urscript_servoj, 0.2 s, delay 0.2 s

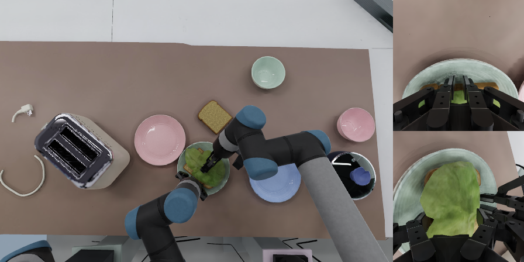R joints -166 -69 93 -91 -63 137, 445 -48 57, -44 36 -82, -63 52 57, 68. L joints -243 -69 121 -151 -86 157, 377 5 46, 13 -11 -98, 63 78 0, 14. Camera 441 5 875, 15 -1 -99, 2 -100 1
servoj([-2.9023, -1.2037, 1.6265, -1.5961, -1.1006, 2.3982]) # right
rq_move(51) # right
servoj([-4.2407, -1.2080, 2.1125, -2.6329, -1.4998, 2.7351]) # left
rq_move(212) # left

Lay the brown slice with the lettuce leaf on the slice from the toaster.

servoj([-2.9014, -1.2347, 1.5799, -1.5198, -1.0999, 2.3995]) # right
servoj([-4.2390, -1.2743, 2.0853, -2.5419, -1.5000, 2.7371]) # left
